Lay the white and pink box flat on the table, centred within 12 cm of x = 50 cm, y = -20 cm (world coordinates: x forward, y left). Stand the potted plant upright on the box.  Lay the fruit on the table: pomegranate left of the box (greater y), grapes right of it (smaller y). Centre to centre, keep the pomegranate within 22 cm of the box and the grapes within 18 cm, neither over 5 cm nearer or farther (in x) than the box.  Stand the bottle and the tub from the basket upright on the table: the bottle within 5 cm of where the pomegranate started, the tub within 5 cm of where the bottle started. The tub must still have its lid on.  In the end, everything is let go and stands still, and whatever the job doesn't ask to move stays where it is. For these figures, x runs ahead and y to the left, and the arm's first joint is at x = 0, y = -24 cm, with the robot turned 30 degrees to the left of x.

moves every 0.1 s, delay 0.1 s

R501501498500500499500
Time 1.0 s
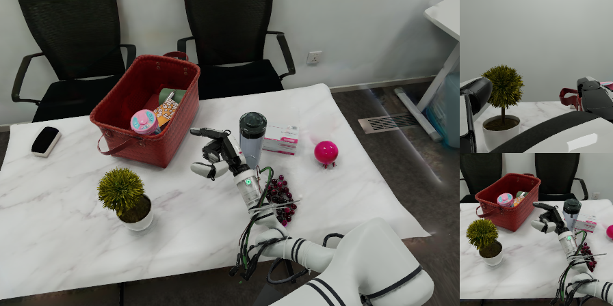C552 R479661382404476490490500599093e568669304

R503501496499499497500
R508504490497498494500
R512507485497497491500
R520511476495494485500
R528514471494493479500
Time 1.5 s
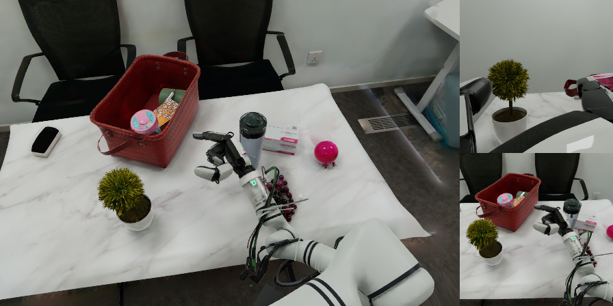C552 R482663379402485489488504599093e577666300

R539515469494491473500
R544518468494489468500
R541516475496491470500
R533517477496492474500
R527517484495494480500
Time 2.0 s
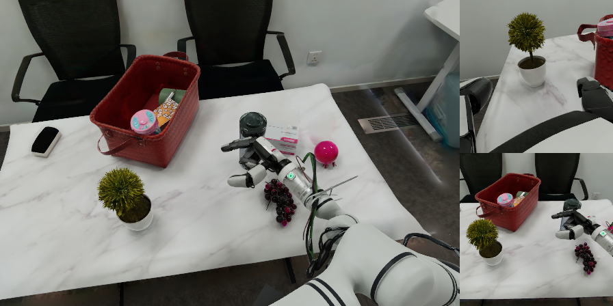C552 R503667373406529481485516598093e602651291

R523514488496496484500
R538515498497500478500e490511478
R553512508498503474500
R557512515499505472500
R557514519500506471500
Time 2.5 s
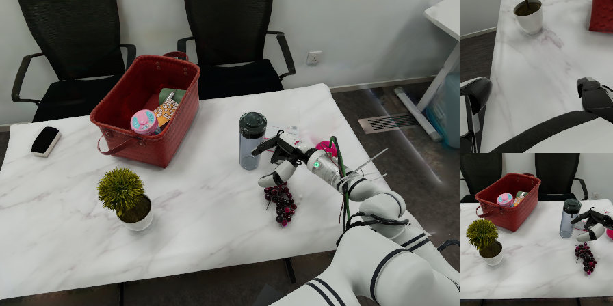C552 R525671375424563481494522597093e604649283

R556510525500509474500
R555508529501511476500
R554507534501512478500
R553505538501514479500e501494529
R552507540501515481500
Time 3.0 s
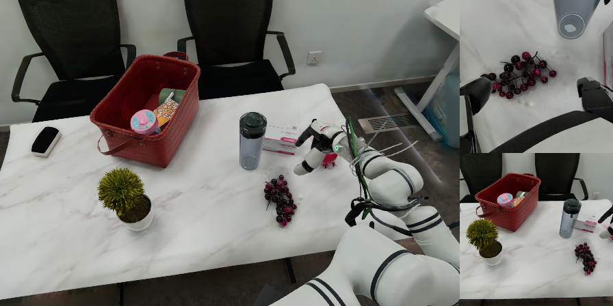C552 R555678390457590493523518596093e606646292

R551506542502516482500
R548509541501516484500
R544509540501515487500
R533507532501512492500
R523506524501509495500
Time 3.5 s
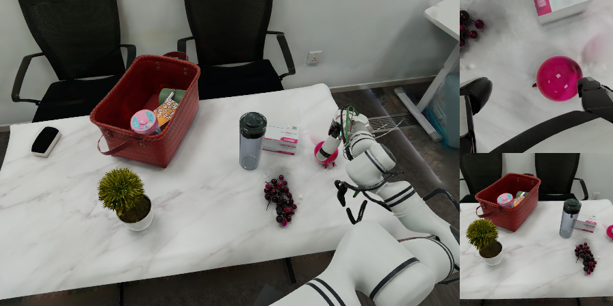C552 R579685407486599500550507586093e603645306

R510502513501504499500
R502500505
hold
hold
hold
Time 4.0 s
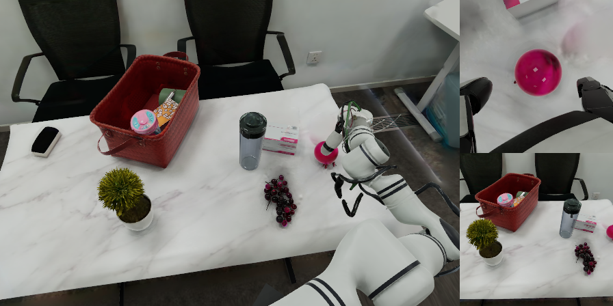C552 R583686412489599502555505584093e600647310

R499513499
R499525499499500499500
R498535497
R498534499
R498524500
R497519497
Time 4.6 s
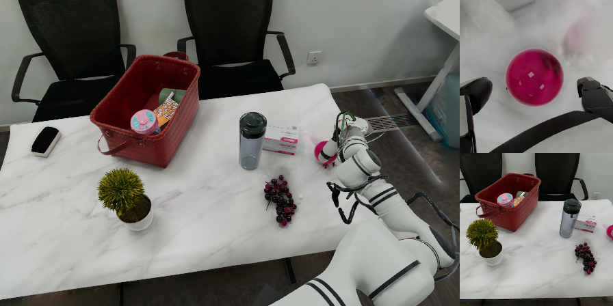C552 R584697412490600502555504583093e597651308

R499512499
R499512499
R499508499
R499504499
hold
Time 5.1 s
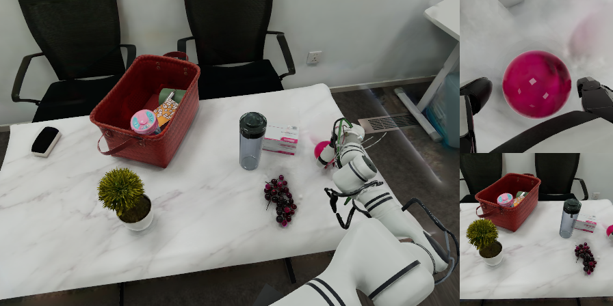C552 R583703412490599501555505583093e595654306

hold
hold
R499500500500500500460
R500500500500500500460
R500500500500500500460
R500500500500500500460
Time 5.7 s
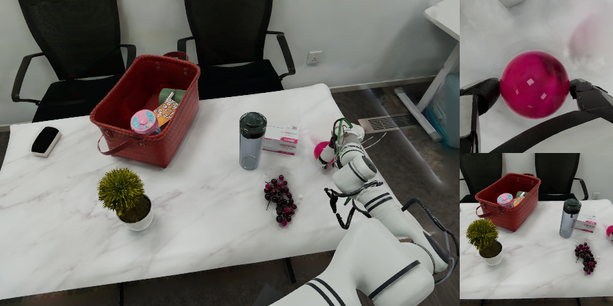C552 R583703412490599501555505583075e595653306

R500494500500500500460
R499489500500500500460
R501479501
R501473502
R502470503
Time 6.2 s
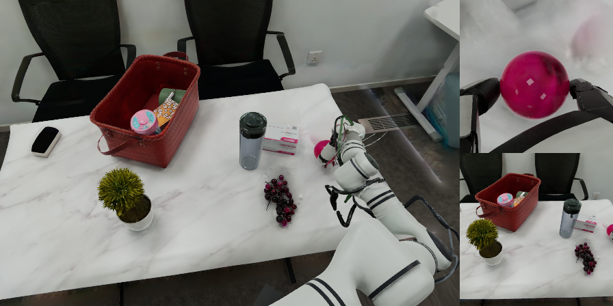C552 R583699411489599500555506583075e597652307

R501472502
R502482502
R501491502
R500497501
R500497501
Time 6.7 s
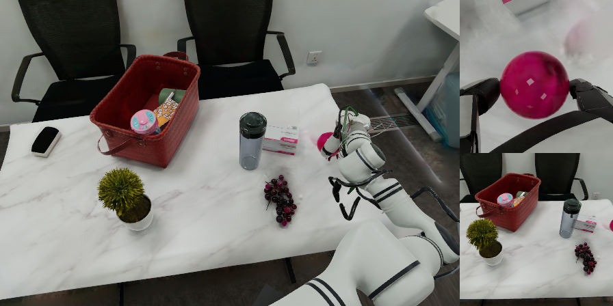C552 R583691411489599501555505583075e599648309

R500498501
R500498501
R500498501
R500498501
R500498501
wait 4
R491498496
R483495492
R466492484500501501490
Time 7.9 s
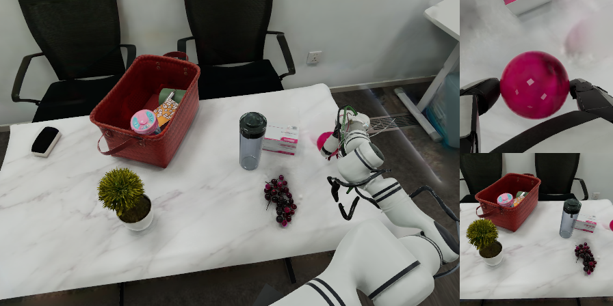C552 R582690411491600501555505583075e598649310

R455490477
R441490471500502503490
R438489468501502503490
R433492466501501504490
R433493466501501504490
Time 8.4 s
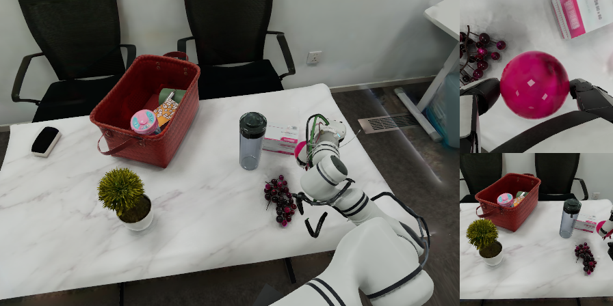C552 R560686397493600501557503582075e585657314

R432497465499500505490
R431498465499499505490
R431500466499498504490
R431501466499497504490
R432503466498496503490
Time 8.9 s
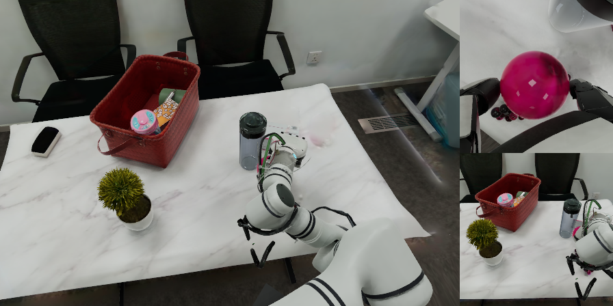C552 R530685381492600503557502582075e559665315

R432505467498495502490
R431506469498493502490e449503472
R432507470498492502490e454501467
R429513470498489502490
R431517471498487501490
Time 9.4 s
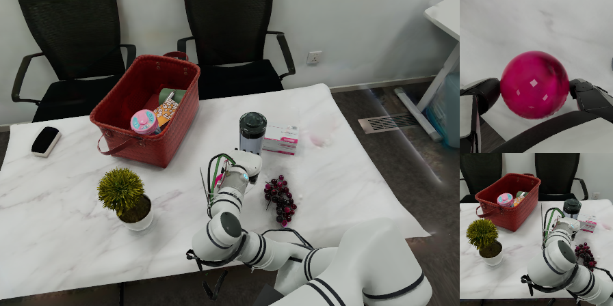C552 R498686367489599501547504588075e536666306

R447524480499487499490
R460530486499488499490
R482528493499493499490
R495523497499497499490
R502517499
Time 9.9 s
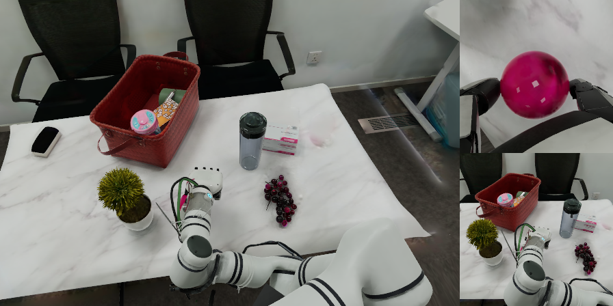C552 R477697360488599498531505595075e531666300

R501513499
R501510499
R501509499
R501506499
R500503499
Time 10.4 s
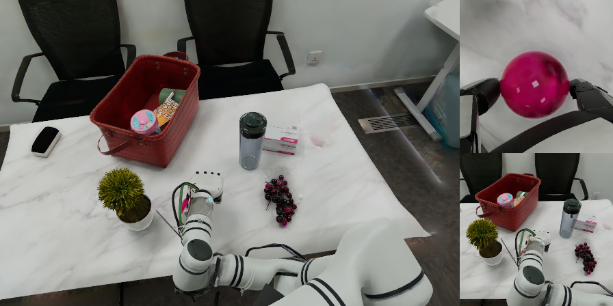C552 R478702360489599498531505595075e533667300

hold
hold
hold
R499501499500500500521
R500500499500500500521
R500500499500500500518
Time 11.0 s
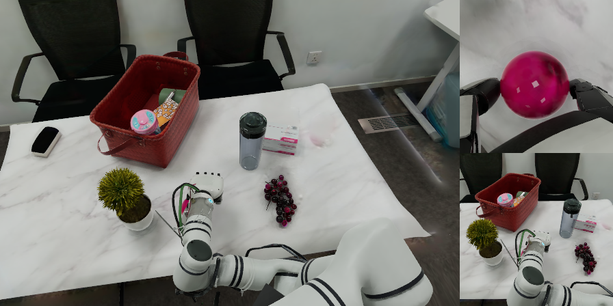C552 R478703360490599498531505595078e534667300

R500500499500500500511
R500501499500500500507
R500501499500500500506
R500501500500500500505
hold
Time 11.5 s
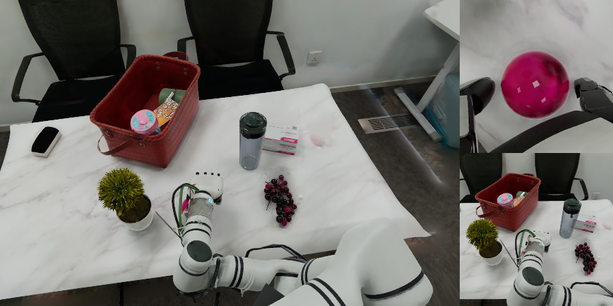C552 R478703360490599498531505595087e533667299

hold
R500495500
R500490500
R499483500
R498479500
R499473502
R500469505500499502500
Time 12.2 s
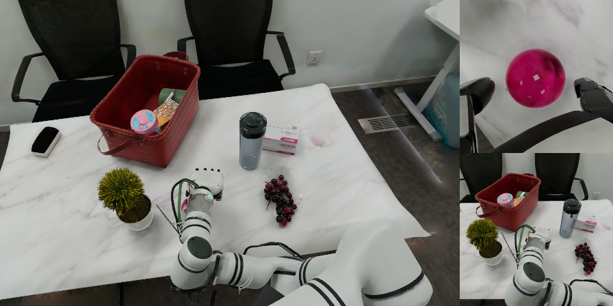C552 R478697360491600498531504595088e532666301

R505460519501497502500
R511453532501496502500
R517448544503496502500
R518447547504495502500
R522448548504495500500
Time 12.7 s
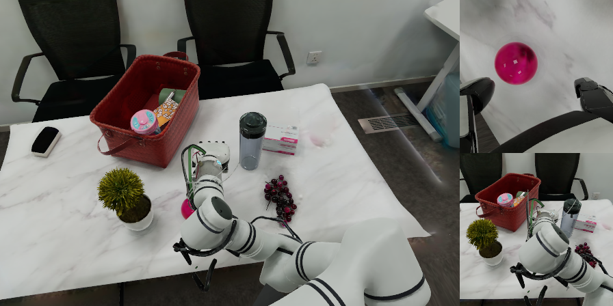C552 R483679371491599495523507597088e530661312

R524448549504495499500
R530450547504495498500
R535451546505495497500
R545461544504496497500
R552470543504497496500
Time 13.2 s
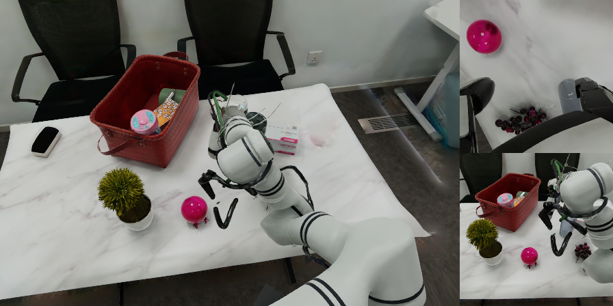C552 R496658392495600497511504599088e536651330

R555484538503499496500
R551493532502500497500
R540500523501501497500
R529503516
R514503507
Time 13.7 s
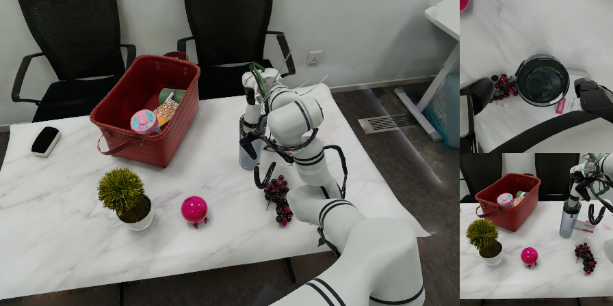C552 R517652407500600500508500600088e550646337

R507501503
hold
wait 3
R500510500500500499500
R500519500500500497500
R500527499
